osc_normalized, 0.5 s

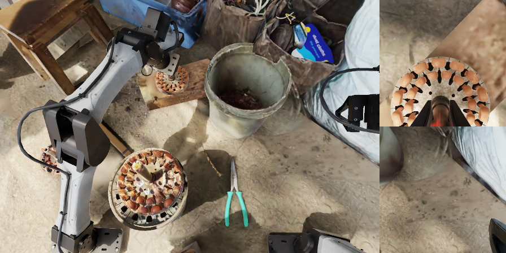R 278 -351 319, 48 -1 -88, 2 -100 2, 98. L 540 92 147, 46 -22 -86, -42 -91 0, 16. Camera 52 0 723, 42 3 -91, 4 -100 -2

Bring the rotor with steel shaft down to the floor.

[0.000, 0.000, 0.000, 0.000, 0.000, 0.000, -1.00, 0.001, -0.001, 0.035, -0.002, -0.007, 0.002, 1.00]
